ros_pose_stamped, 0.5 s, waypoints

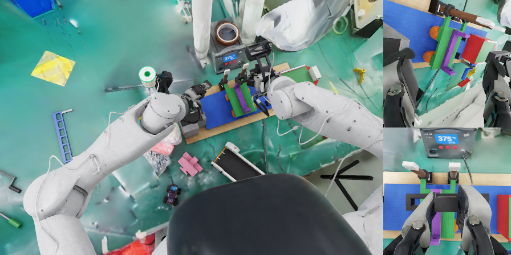R 506 -265 218, 69 8 -72, 11 -99 -1, 23. L 485 -87 194, 38 -60 -70, 37 -60 71, 70. Camera 193 25 1044, 21 -5 -98, -25 -97 0
right_pose: {position: {x: 0.5063, y: -0.2652, z: 0.2176}, orientation: {x: -0.925, y: -0.048, z: -0.376, w: 0.024}}
right_gripper: {position: 0.0232}
left_pose: {position: {x: 0.4847, y: -0.0868, z: 0.1939}, orientation: {x: 0.888, y: 0.251, z: 0.107, w: 0.369}}
left_gripper: {position: 0.0701}

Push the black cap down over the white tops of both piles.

right_pose: {position: {x: 0.5496, y: -0.2412, z: 0.2336}, orientation: {x: -0.924, y: -0.042, z: -0.380, w: 0.019}}
right_gripper: {position: 0.0000}
left_pose: {position: {x: 0.4851, y: -0.0875, z: 0.1938}, orientation: {x: 0.888, y: 0.252, z: 0.106, w: 0.370}}
left_gripper: {position: 0.0702}
